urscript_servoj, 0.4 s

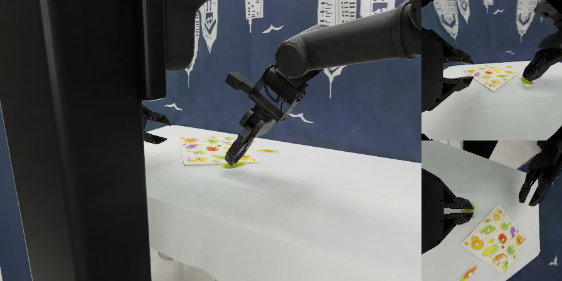R joints -7 -67 57 -141 -15 44 23, 189 -86 43, 3 54 -84, 100 -6 0, 12. L joints 62 33 -35 -127 -89 37 15, 161 129 94, 90 -17 -39, -38 7 -92, 39. Camera -516 -463 321, 81 52 -28, 54 -84 1
servoj([-0.1255, -1.1704, 0.9948, -2.4673, -0.2544, 0.7727, 0.3951]) # right
rq_move(227) # right
servoj([1.0767, 0.5715, -0.6136, -2.2193, -1.5537, 0.6532, 0.2646]) # left
rq_move(163) # left

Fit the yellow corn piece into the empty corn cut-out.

servoj([-0.0638, -0.8867, 0.7817, -2.4743, -0.5200, 1.1337, 0.0781]) # right
rq_move(255) # right
rq_move(160) # left
